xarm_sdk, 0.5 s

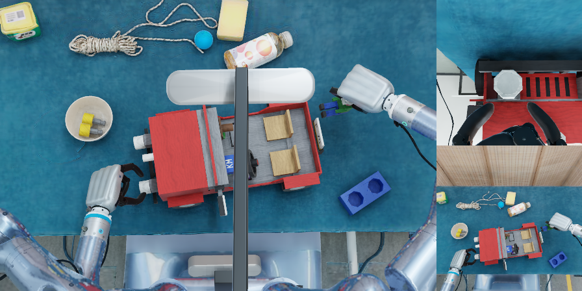R 461 -289 141, -21 23 -95, 54 84 8, 22, tips -30 99 110, -51 116 132, -53 87 95, -55 85 65, -70 83 53. L 270 195 88, 14 -86 -50, 99 16 1, 37, tips 22 98 119, 45 124 139, 38 76 82, 48 75 63, 62 70 51. Camera 49 14 1346, 25 0 -97, 0 -100 0
right.set_servo_cartesian([461.0, -288.8, 141.4, 175.0, -17.3, 148.7])
right.set_gripper_position(200)
right.move_thumb(-30.1, 99.2, 109.8)
right.move_index(-50.7, 116.1, 132.3)
right.move_middle(-52.5, 87.0, 95.1)
right.move_ring(-55.1, 84.8, 64.9)
right.move_little(-70.4, 82.7, 53.0)
left.set_servo_cartesian([269.6, 194.8, 88.1, 178.9, 60.1, 98.3])
left.set_gripper_position(329)
left.move_thumb(22.5, 97.8, 118.8)
left.move_index(44.8, 124.2, 139.3)
left.move_middle(38.2, 76.0, 82.4)
left.move_ring(48.3, 74.6, 63.3)
left.move_little(62.4, 70.1, 51.1)

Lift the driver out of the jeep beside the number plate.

right.set_servo_cartesian([430.7, -294.2, 95.7, 179.1, -18.9, 145.3])
right.set_gripper_position(0)
right.move_thumb(-30.3, 99.0, 110.2)
right.move_index(-50.8, 116.4, 132.4)
left.set_servo_cartesian([269.6, 194.7, 88.0, 179.0, 60.1, 98.3])
left.set_gripper_position(384)
left.move_index(44.7, 124.0, 139.2)
left.move_ring(48.2, 74.7, 63.2)
left.move_little(62.3, 70.2, 51.0)
